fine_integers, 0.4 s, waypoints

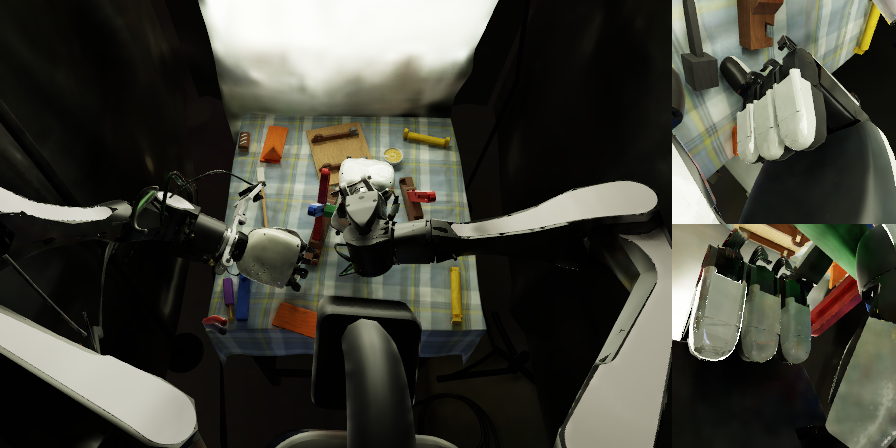R 408 18 76, 18 67 -72, -97 25 -1, 19, tips 45 94 66, 46 49 71, 24 75 6, 38 73 -9, 50 73 -26. L 335 136 13, -1 0 -100, -30 -95 0, 31, tips 38 -100 72, 39 -43 75, 23 -73 11, 38 -73 -4, 48 -73 -18. Camera -12 25 755, 50 1 -86, 3 -100 1
40757,1846,7649,-15196,19446,5940,1869,4478,9439,6608,4573,4936,7146,2389,7546,556,3816,7286,-877,4964,7267,-2600,33511,13555,1313,-31014,4802,123,3066,3794,-10037,7222,3879,-4336,7472,2294,-7271,1129,3817,-7256,-353,4759,-7308,-1830

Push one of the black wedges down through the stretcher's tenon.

40757,1831,7648,-15195,19447,5938,0,4482,9443,6604,4573,4935,7146,2389,7546,555,3816,7286,-878,4962,7267,-2602,33517,13504,1261,-31031,4777,115,0,3850,-9567,7102,3892,-4728,7336,2297,-7271,1133,3818,-7256,-351,4759,-7308,-1830
